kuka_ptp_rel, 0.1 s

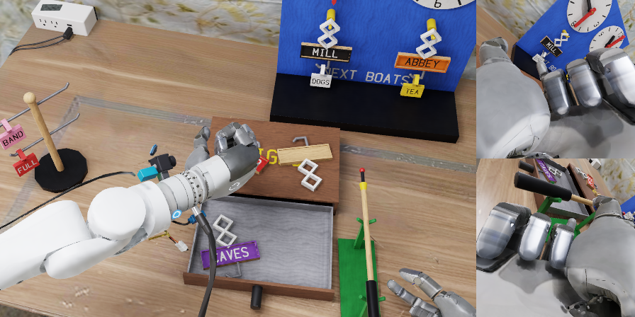R joints -82 -56 5 -113 109 -41 -15, 430 -184 109, 45 88 13, -5 -13 99, 37, tips -46 -137 234, -43 -185 235, -15 -140 134, 6 -140 130, 26 -146 123. L joints 32 57 52 -114 141 -7 -5, 620 126 171, 96 28 -5, 28 -96 2, 52, tips -46 140 226, -46 204 228, -16 156 126, 5 157 121, 24 162 112. Camera 36 -18 883, 59 12 -80, 20 -98 0

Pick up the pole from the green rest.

R: PTP_REL {A1 -0.36, A2 0.64, A3 -0.05, A4 -0.42, A5 1.45, A6 0.52, A7 -1.69}
R: GRIP(35.7)
L: PTP_REL {A1 -0.03, A2 -0.20, A3 0.28, A4 0.52, A5 0.89, A6 0.55, A7 0.12}
L: GRIP(54.1)
